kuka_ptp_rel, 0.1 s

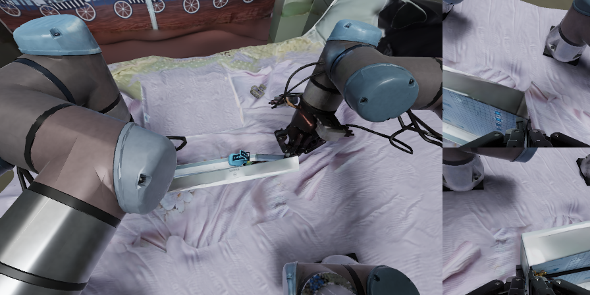R joints 76 -99 115 -83 -81 -7, 336 -182 238, -33 25 -91, 18 96 20, 6. L joints 58 -102 107 -81 -100 -48, 329 173 308, -30 -1 -95, -30 95 8, 4. Camera 162 36 785, 40 -9 -91, -21 -98 0

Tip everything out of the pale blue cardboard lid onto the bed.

R: PTP_REL {A1 0.88, A2 2.96, A3 -3.05, A4 2.94, A5 -0.83, A6 0.70}
R: GRIP(0.0)
L: PTP_REL {A1 1.37, A2 2.78, A3 -2.50, A4 2.77, A5 -1.15, A6 1.59}
L: GRIP(0.0)
